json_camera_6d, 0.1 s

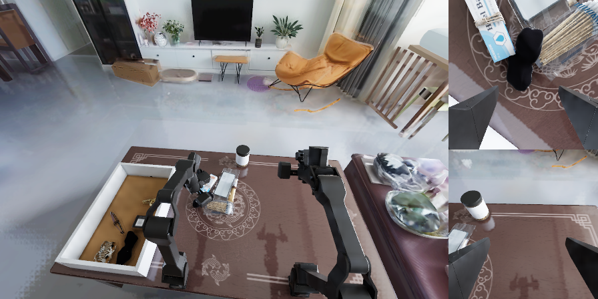R 300 74 751, 5 -11 99, 100 5 -5, 86. L -129 223 885, 9 64 76, 64 54 -54, 71. Camera 888, -1 -70 -72
{"right": {"position": [0.300, 0.074, 0.751], "rotation": [0.049, -0.992, -0.115, 0.997, 0.054, -0.047], "gripper": 0.086}, "left": {"position": [-0.129, 0.223, 0.885], "rotation": [0.761, -0.536, 0.365, 0.642, 0.544, -0.539], "gripper": 0.071}}

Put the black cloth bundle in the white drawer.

{"right": {"position": [0.300, 0.074, 0.751], "rotation": [0.047, -0.992, -0.117, 0.997, 0.053, -0.048], "gripper": 0.086}, "left": {"position": [-0.135, 0.239, 0.917], "rotation": [0.785, -0.515, 0.344, 0.613, 0.562, -0.555], "gripper": 0.071}}
